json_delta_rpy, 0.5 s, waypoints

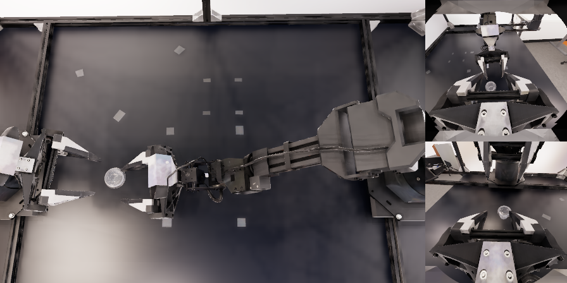R -27 168 60, -6 95 -31, 100 6 1, 60. L -22 215 139, -8 -91 -40, -100 9 0, 60. Camera -135 -33 787, 27 2 -96, 0 -100 -2

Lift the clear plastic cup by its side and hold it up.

{"right": {"position": {"x": 17.9, "y": 14.3, "z": -32.5}, "rotation": {"roll": -1.1, "pitch": -0.1, "yaw": -1.3}}, "left": {"position": {"x": -0.1, "y": 0.0, "z": 0.1}}}
